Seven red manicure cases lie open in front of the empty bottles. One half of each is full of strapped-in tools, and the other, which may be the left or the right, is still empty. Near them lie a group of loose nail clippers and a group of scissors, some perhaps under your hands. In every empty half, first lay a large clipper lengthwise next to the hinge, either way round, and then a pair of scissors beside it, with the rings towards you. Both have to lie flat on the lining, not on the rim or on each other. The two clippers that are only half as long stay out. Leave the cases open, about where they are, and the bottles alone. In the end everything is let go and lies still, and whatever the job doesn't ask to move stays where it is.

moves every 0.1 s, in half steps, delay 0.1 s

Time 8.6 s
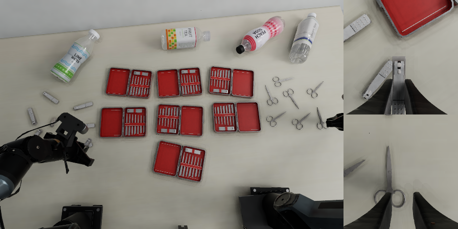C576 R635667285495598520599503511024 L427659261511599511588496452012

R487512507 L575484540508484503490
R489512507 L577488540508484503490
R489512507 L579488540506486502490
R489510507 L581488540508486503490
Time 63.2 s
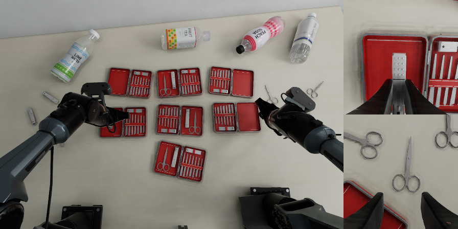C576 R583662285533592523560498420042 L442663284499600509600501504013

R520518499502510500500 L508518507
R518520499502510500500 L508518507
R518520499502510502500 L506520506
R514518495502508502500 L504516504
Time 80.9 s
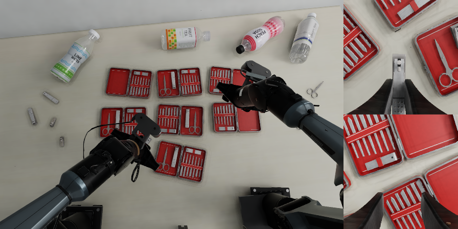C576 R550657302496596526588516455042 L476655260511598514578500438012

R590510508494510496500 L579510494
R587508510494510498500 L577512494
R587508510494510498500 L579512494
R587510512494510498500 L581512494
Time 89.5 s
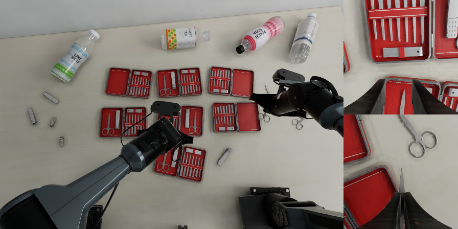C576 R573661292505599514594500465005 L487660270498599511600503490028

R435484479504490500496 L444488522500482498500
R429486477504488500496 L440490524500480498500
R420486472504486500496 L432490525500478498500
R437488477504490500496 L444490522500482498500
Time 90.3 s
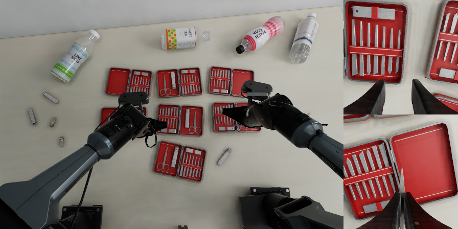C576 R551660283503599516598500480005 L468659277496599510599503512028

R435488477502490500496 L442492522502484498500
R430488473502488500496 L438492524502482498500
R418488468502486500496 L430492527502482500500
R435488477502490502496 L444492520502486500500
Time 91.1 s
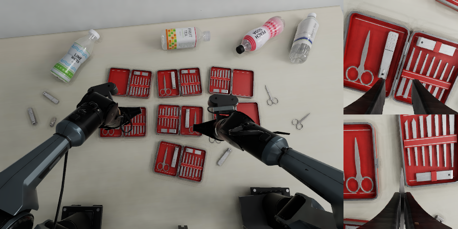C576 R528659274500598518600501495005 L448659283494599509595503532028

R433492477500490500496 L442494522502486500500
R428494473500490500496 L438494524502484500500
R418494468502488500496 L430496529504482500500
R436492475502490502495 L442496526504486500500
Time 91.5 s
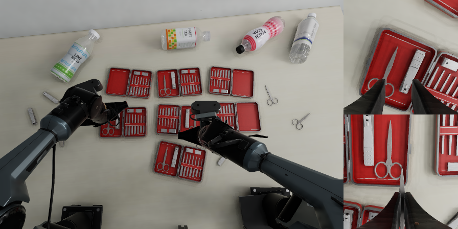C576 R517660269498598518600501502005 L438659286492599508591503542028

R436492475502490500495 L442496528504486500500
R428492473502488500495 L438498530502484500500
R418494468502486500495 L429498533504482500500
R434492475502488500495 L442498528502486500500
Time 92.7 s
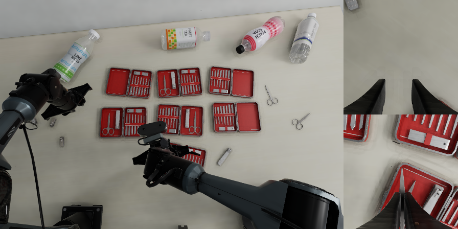C576 R483663256494598519597501524005 L409661297488599509575503566028

R436496471502488500495 L440500520502482502500
R432500471502486500495 L436502521502480502500
R426500469502484500495 L432502525502480502500
R436498471502486500495 L439502518500482500500
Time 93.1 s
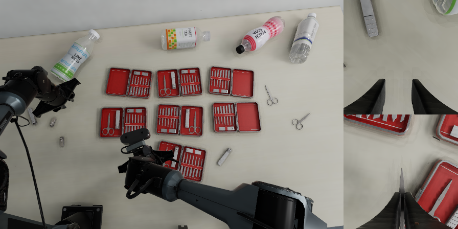C576 R473665252493598519595501531005 L400663301487599510568502573028

R461498479500490500495 L445502514500482500500
R481500489 L451502513500484500500
R492500493 L457502511500486500500
R492498493 L463500509500488500500
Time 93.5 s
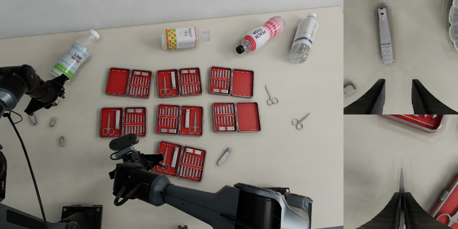C576 R469667250493598519594500534005 L392664303486598510562501579028

R490496493 L470498506500490500500
R490494493 L474498504500490500500
R493494491 L476498504500492502500
R491494491 L478498504498492502500
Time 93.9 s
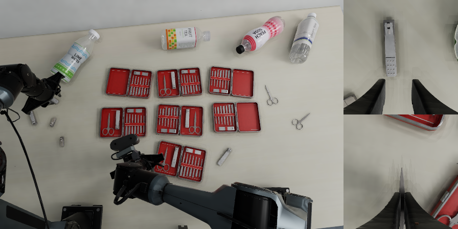C576 R469669250494598519594499535005 L389665304485598510559501581028

R490494493 L476498504498492500500
R490494493 L478496504500492500500
R490492493 L484496501
R490490493 L490494499
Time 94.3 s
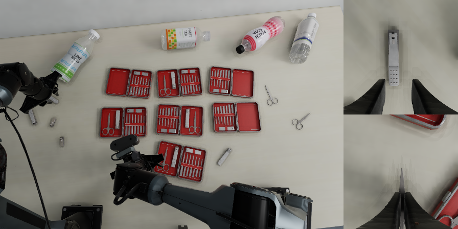C576 R469669249494598518594499535005 L386665305484598509556501583028

R490490493 L492494499
R492490495 L494494500
R492490497 L494494500
R494492500 L496496500
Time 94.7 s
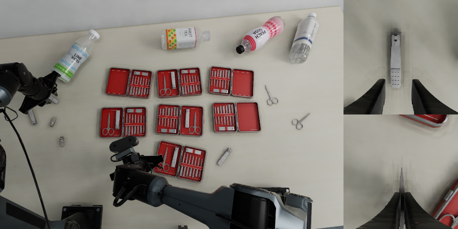C576 R468669249494598518594499535005 L386665305484598509556501583028

R496494500 L496496500
R498496500 L498498500
R500496500
hold
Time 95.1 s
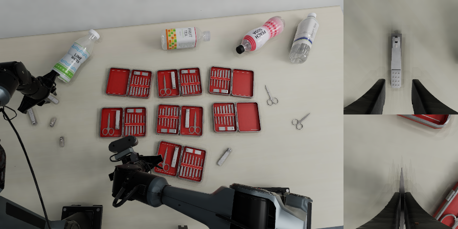C576 R468669249493598519594500535005 L385665305484598509555501583028

hold
hold
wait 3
R496510496 L481520509
R493520491 L461542519
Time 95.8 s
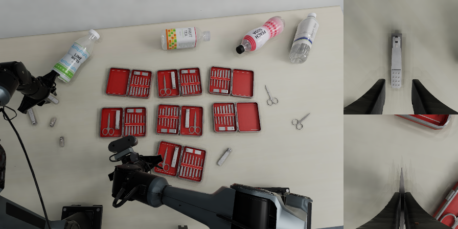C576 R468668249493598519594500535005 L385665306484598509555501584028

R493518491 L465536516
R494524494 L477530510
R496526498 L489522511
R496526500 L497516514
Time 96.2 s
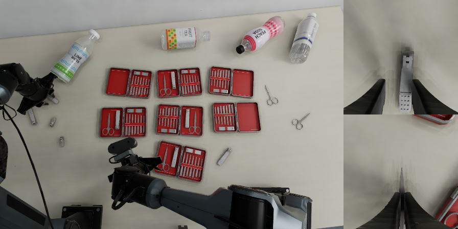C576 R467670247492598518594501535005 L380671306484599506553503585028

R498524500 L499514512
R500520500 L499510508
R502518502 L499506508
R502516502 L499508508
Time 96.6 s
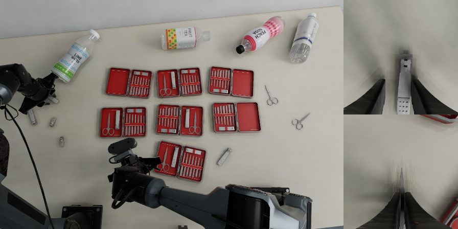C576 R466671247492598518594501535005 L380673306485599506553503584028

R504514502 L499508508
R504514502 L500508506
R504514502 L500508504
R504512502502500498514 L500508506502502500481
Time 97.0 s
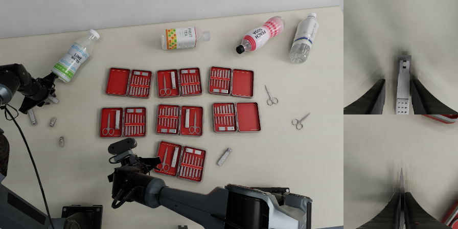C576 R466672247492598518594501535005 L380673307484598507554502584028

R504510500502500498512 L500508502500502500481
R504506500502500498508 L500508498498500500490
L502506496
L500506496
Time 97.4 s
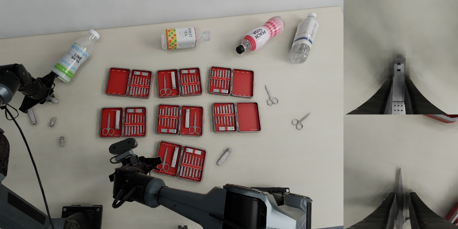C576 R466673248493598519594500535016 L379673308484598509554501584013

L500506496
R500484500 L500490496498500500505
R500466500 L500474496
R518452499498512500500 L512448501498510500490
R532438500496522502500 L524424506498520498490
R552442500496530504513 L543410515500528498490
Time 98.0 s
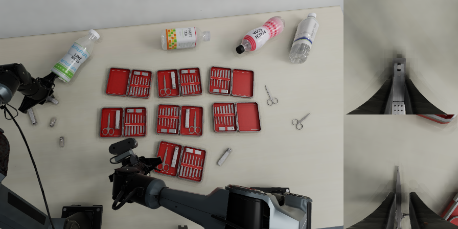C576 R468668247493598520595501532016 L380671306485599506557504582012

R568456499494534502513 L558400524504532498490
R576470501494536500507 L574408527504536498490
R576476503494536500500 L580418526504536498490
R574478503496534502500 L584428526504536498490
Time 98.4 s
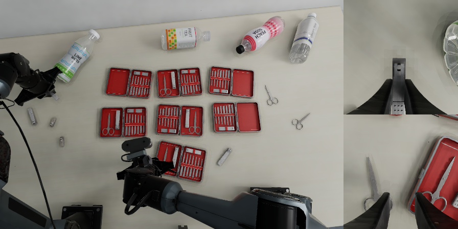C576 R479663247497598519599500515028 L389661310487599507572504569012

R574480503496534502500 L586434526504536498490
R574484503498534502500 L588440528504536498490
R570486503498534504500 L590444527504536498490
R570490503498532504500 L592450527506536496490
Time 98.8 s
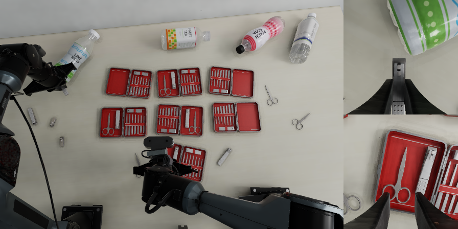C576 R492661247501598518600499497028 L402657314490599509584504554012

R570492505498532504500 L592456525506536496490
R572494505498532504500 L592462527506538496490
R572494505500532502500 L594468527506538498490
R572496503500532502500 L594478525506538498490
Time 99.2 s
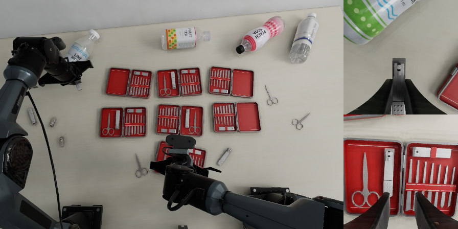C576 R505661247504599517598500481028 L416654318493599512594502535012

R570498503500532502500 L595488523504536498490
R572500505500532502500 L593494523504536498490
R572502507500532502500 L591496523506536498490
R572504507502532502500 L589502522506536496490
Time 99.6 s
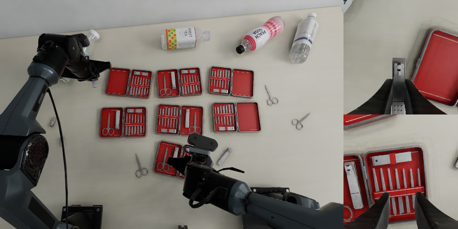C576 R517661247506599515593500464028 L430657321496599512599502515012

R570504505502530502500 L586506524506536496490
R548502505502522502500 L563496523508524497490
R542502505502520502500 L555498522510522497490
R538504505502518502500 L547500521510518497490
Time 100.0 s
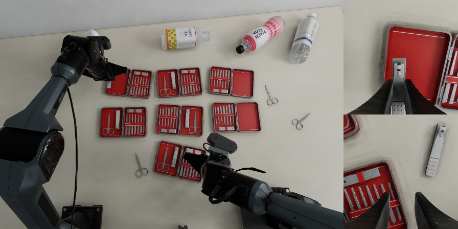C576 R526663248508599515588500452028 L440662322498599512600502499012

R540506505502520500500 L546502523510518497490
R532504504500516500500 L539498519510516497490
R528504504500514500500 L529492516508510497490
R524504504502512502500 L521488516508504497490
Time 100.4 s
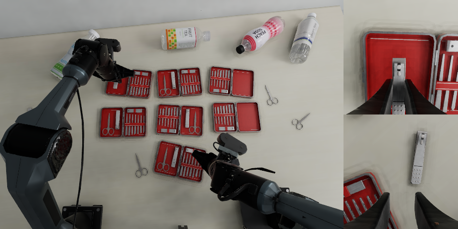C576 R532664248510598515583500445028 L445666324499599513600502491012

R522504502502512502500 L517488511506502496490
R520504503502512502500 L517486513508500497490
R518504503500510500500 L517484513508500497490
R518504503500510500500 L517484511508500497490
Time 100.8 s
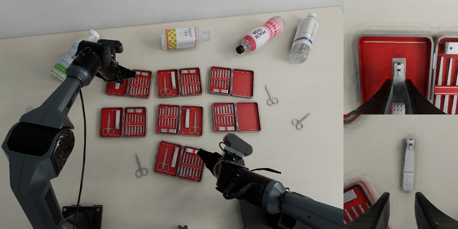C576 R535665248510598515580501440028 L445668324500599513599502490012

R518504503502510500500 L515486509506500496490
R514502503502508500500 L513486509506500496490
R510498503 L512484507506500496490
R504496504 L512480507506500496490
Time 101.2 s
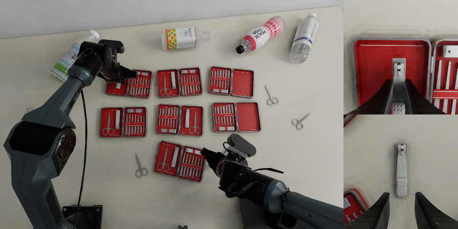C576 R537666248511598515578501437028 L446669325500599514599502490012

R502496502 L512480505
R502498502 L510478505
R502498502 L512478505
R502498502 L510480505
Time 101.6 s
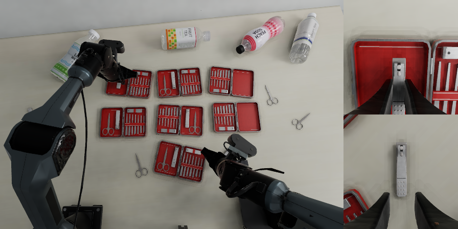C576 R537666248511598515578501437028 L446669325500599514599501490012

L508482505
L504484504
L502490502
hold
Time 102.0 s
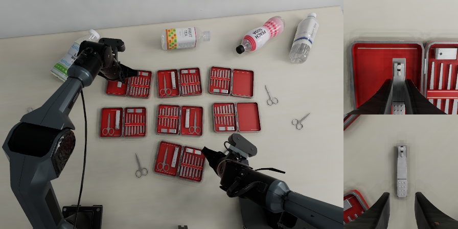C576 R537666248511598515577501437028 L447667325501599516599500489013

hold
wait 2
R517518517 L508512501
R529538536 L516522503
R528538534 L516522503
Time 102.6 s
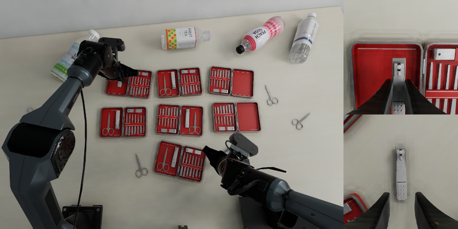C576 R540667250512598515576501435028 L448667326502599517599500490013

R514534523 L508528501
R505530512 L502530502
R504524506 L498526502
R502520502 L496524500
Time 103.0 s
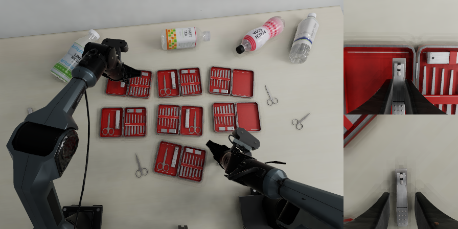C576 R542672254511598515577502436028 L450669326502598518599500490013

R498514500 L496520498
R498510500 L496518498
R498508500 L496516498
R500508498 L496516498
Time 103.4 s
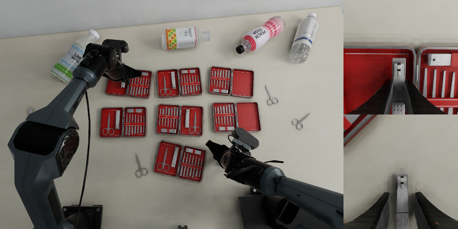C576 R542673254510598515577502437028 L450670326502598518599500490013

R500508498 L496514498
R500506498 L496508498
R498504498498500500481 L498504500500498502514
R500504498498500500481 L498500500500498502506
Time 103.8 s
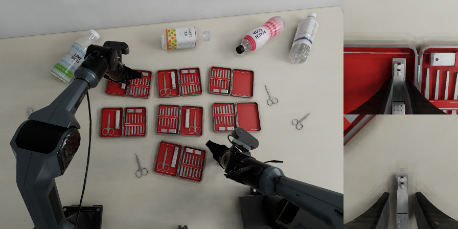C576 R542673254510598516577502437020 L450672326502599516600500490014

R500504498498500500489
R500504498
R500504498
R502504498
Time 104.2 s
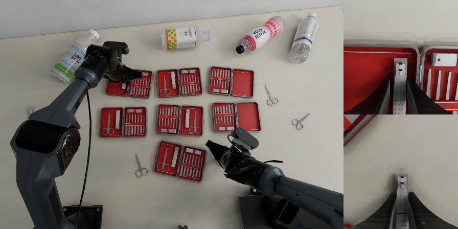C576 R542673254510598516577502437013 L449672326501599517600500491019

R502504498498500500506
R502488498 L500482500
R502472498 L500466500
R504460504498492500490 L479450490500494500500
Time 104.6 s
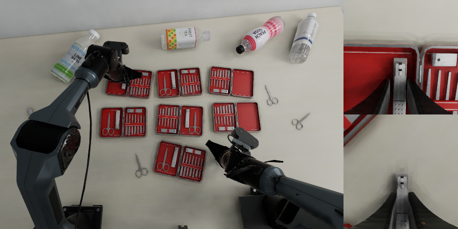C576 R542673254510598515578501437013 L450671326501599517600501491019

R503452512500486500490 L457440481500488500500
R504454522500480502490 L436442471500484500510
R506458529500478502490 L420456464498482500510
R508462533500478502490 L413470460498482500505
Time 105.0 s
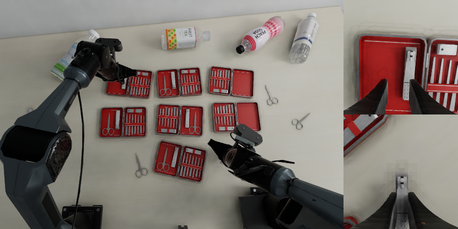C576 R544667256510598515583500444013 L443663322500599516600501497028

R510466535500478502490 L413478458498484500500
R511470539500478502490 L415480462502484500500
R511472541500478502490 L416480466504486498500
R511474541502478504490 L418482466504486498500
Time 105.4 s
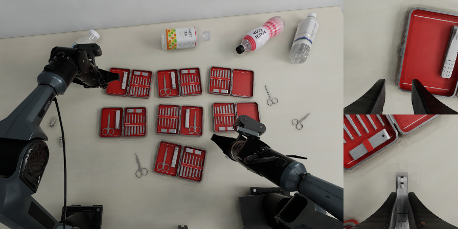C576 R546664262508599515589500454013 L429661315498599514600501507028

R511476543502478504490 L418484466504486500500
R511478543502478504490 L418488464502486500500
R509480545502478502490 L418490464502486500500
R511482545502478502490 L418492464504488498500
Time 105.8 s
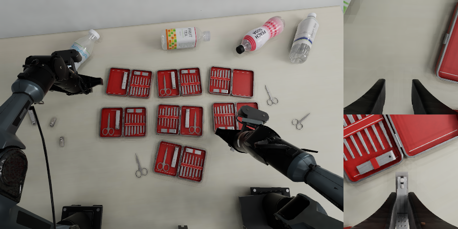C576 R549662267506599515593500463013 L418660310497599514599501514028

R511486545502478502490 L418492464504488498500
R513488543502478502490 L418494464504486498500
R511490545502478502490 L420494464504486498500
R511492545502478502490 L422496464504486498500
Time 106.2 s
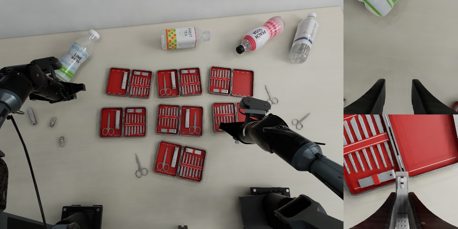C576 R553661274504599515597500475013 L403660302495599514597501523028

R511492547502478502490 L422498464504486498500
R509494549504478502490 L422500464504486498500
R508494551504478504490 L422500464504486498500
R508496551506478504490 L423502462504486500500
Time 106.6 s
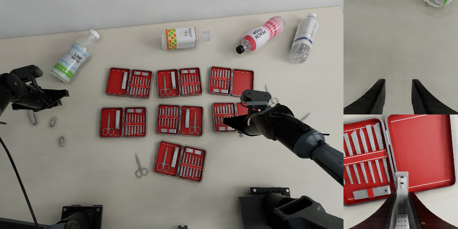C576 R556662280503599514599499486013 L390661296495599514595501531028

R508496553506478504490 L423504462504484500500
R507500549506478502490 L428504467504486500500
R505500544506480502490 L438504471504488498500
R503500538506484502490 L450504476504490498500
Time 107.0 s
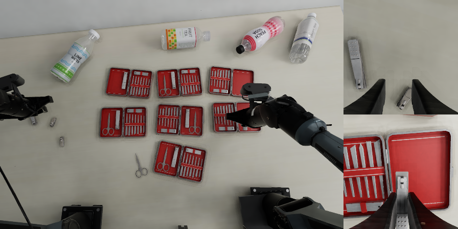C576 R558664285501599514600500496013 L379662291493599514593501538028

R500496530506490504490 L469504484504494498500
R496498524506494504490 L477508486502494498500
R495500520506496504490 L479510488
R495500520506498502490 L479512488502494498500
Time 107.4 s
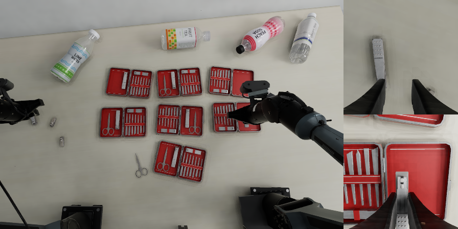C576 R559665288500599514600500503013 L373662288492599515591501541028

R495500518506500502490 L481512489502494498500
R497500516506500502490 L483510489
R497498516506500502490 L485510489
R497500514506500502490 L485510489500496498500
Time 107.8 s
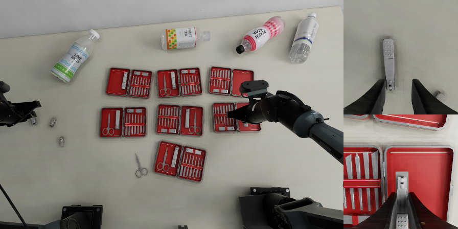C576 R559667289499599515600500503013 L370663287492599515590501543028

R497500512 L485510491
R497498510 L490508493
R497496508 L494506496
R497496508 L496502500
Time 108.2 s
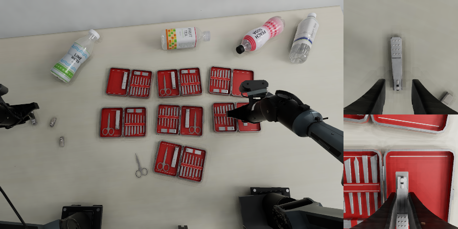C576 R559668289499599515600501502013 L368665286492599514590501544028

R497496508
R498496506
R498496504
R498496504
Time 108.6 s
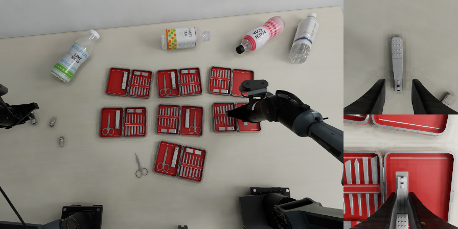C576 R559668290499599516600501503013 L368665286492599514590501544028

R498496502
R498496502
R498496502
R500496502
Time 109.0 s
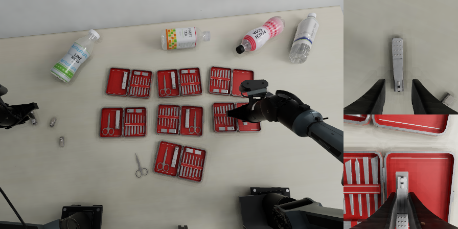C576 R559667290498599517600501503013 L368665286492599515590500544028

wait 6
R499512508 L491522513500494500500
R499524514500502500490 L482542529500490500500
R499530512 L484544529500490500500
R499532508 L486534523502494502500
